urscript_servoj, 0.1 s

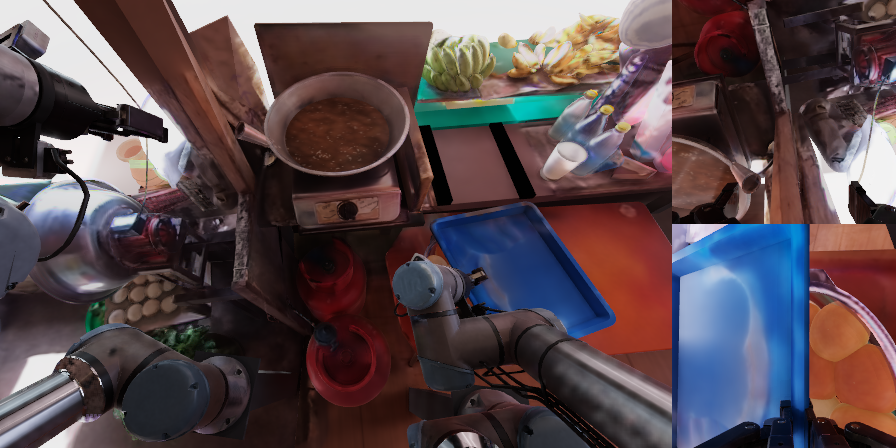R joints 104 -95 155 -158 -127 -13, 290 -257 143, 27 -55 -79, -34 72 -61, 11. L joints 73 -127 111 -103 -81 -15, 374 371 513, 49 1 -87, -1 100 1, 87. Camera 73 2 843, 45 9 -89, 11 -99 -5
servoj([1.8175, -1.6538, 2.6967, -2.7581, -2.2116, -0.2317]) # right
rq_move(222) # right
servoj([1.2668, -2.2125, 1.9440, -1.7906, -1.4111, -0.2582]) # left
rq_move(1) # left

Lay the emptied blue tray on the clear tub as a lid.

servoj([1.9022, -1.6485, 2.6741, -2.6892, -2.2218, -0.1441]) # right
rq_move(254) # right
rq_move(0) # left
